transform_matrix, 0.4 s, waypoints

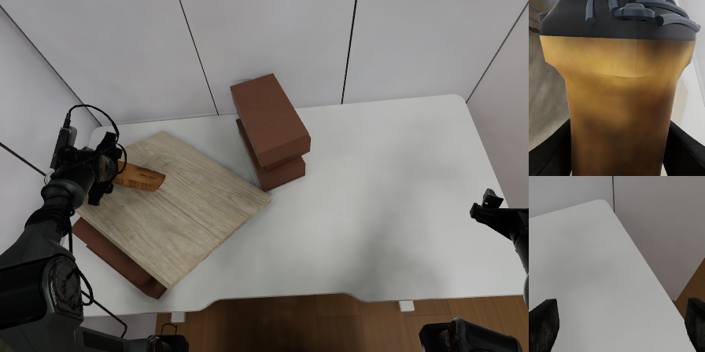R 220 -400 267, 76 -33 -56, -40 -92 0, 85. L 409 427 190, 46 28 -84, 88 -29 38, 56. Camera -4 -1 859, 47 7 -88, -4 -99 -10
right matrix: 0.515 -0.401 0.757 0.220 -0.226 -0.916 -0.331 -0.400 0.827 0.000 -0.563 0.267; gripper: 0.085
left matrix: 0.141 0.879 0.456 0.409 0.912 -0.295 0.284 0.427 0.384 0.376 -0.843 0.190; gripper: 0.056

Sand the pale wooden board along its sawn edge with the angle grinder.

right matrix: 0.516 -0.401 0.757 0.220 -0.226 -0.916 -0.331 -0.400 0.826 0.000 -0.564 0.267
left matrix: 0.135 0.872 0.470 0.426 0.910 -0.297 0.289 0.428 0.391 0.389 -0.834 0.212; gripper: 0.015
